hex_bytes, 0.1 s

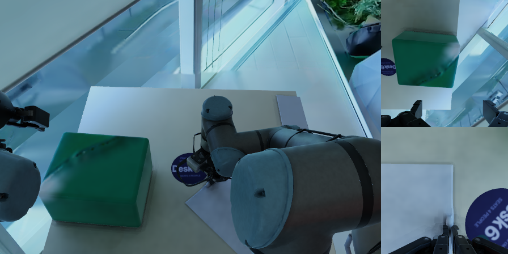R 65 950 628, 0 100 0, -68 0 73, 7. L -341 551 490, -2 88 48, -100 -2 -1, 88. Camera 975, 0 75 66, 100 0 0

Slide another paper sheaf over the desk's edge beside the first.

7E888F7FE80080168CFFF800800800800800800000
